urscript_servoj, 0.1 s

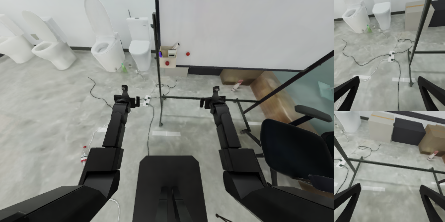R joints -6 8 0 -87 0 0 34, 608 -264 830, 85 -8 -52, -1 -99 13, 99. L joints 6 -9 -1 87 1 1 -35, 612 273 837, 85 9 -52, 2 -99 -15, 100. Torso joints 40. Base. Camera 218 26 1337, 50 0 -87, 0 -100 0
servoj([-0.0962, 0.1315, -0.0013, -1.5146, 0.0036, -0.0008, 0.5973]) # right
rq_move(2) # right
servoj([0.1078, -0.1605, -0.0108, 1.5192, 0.0130, 0.0127, -0.6126]) # left
rq_move(1) # left
set_torso([0.040])
set_base([0.000, 0.000, 0.0000])

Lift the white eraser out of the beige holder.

rq_move(2) # left
set_base([0.010, 0.003, -0.0029])
